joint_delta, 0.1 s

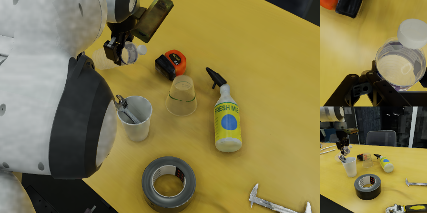R joints 14 16 20 -108 -4 124 -73, 519 340 104, -3 4 -100, -94 -33 2, 60. Camera 124 -171 796, 41 38 -83, 69 -73 0

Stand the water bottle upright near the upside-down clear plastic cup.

R561503479535349420611459
